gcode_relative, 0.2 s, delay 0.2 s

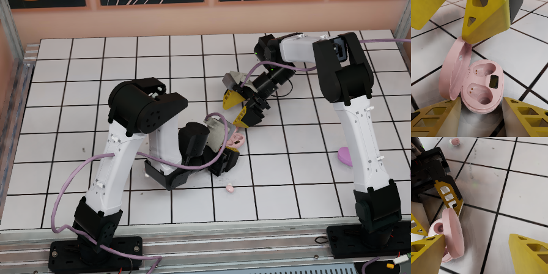R 370 -27 59, -27 75 -60, 95 30 -6, 64. L 297 -6 11, 64 -65 -42, -71 -70 0, 36. Camera -672 116 1124, 67 -5 -74, -7 -100 0

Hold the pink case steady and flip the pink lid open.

T1 G91 G1 X0.6 Y0.2 Z-0.1 A0.0 B-0.3 C0.0 S64.6
T2 G91 G1 X0.0 Y0.0 Z0.0 A0.0 B0.0 C0.0 S25.6
